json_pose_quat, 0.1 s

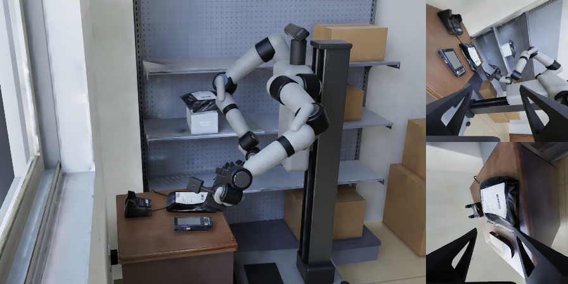R 273 -10 107, 75 -22 -62, -60 17 -78, 71. L 332 332 271, 6 -99 -14, -36 -15 92, 89. Camera 494 1736 935, -10 -93 -34, -99 11 0
{"right": {"position": [0.273, -0.010, 0.107], "rotation": [0.262, -0.542, 0.719, -0.348], "gripper": 0.071}, "left": {"position": [0.332, 0.332, 0.271], "rotation": [0.640, 0.746, -0.117, 0.142], "gripper": 0.089}}

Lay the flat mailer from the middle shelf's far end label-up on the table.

{"done": true}
